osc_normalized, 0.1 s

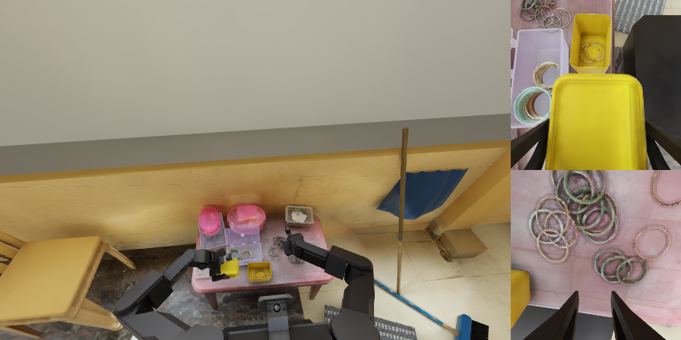R 459 -155 98, 9 3 -100, 13 -99 -2, 32. L 373 186 168, 1 -58 -81, -100 -2 1, 89. Camera -49 53 1280, 70 -4 -71, -7 -100 -2

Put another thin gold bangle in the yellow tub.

[0.037, -0.080, -0.028, -0.002, 0.002, 0.004, 0.33, 0.000, 0.000, 0.000, 0.000, 0.000, 0.000, 0.05]
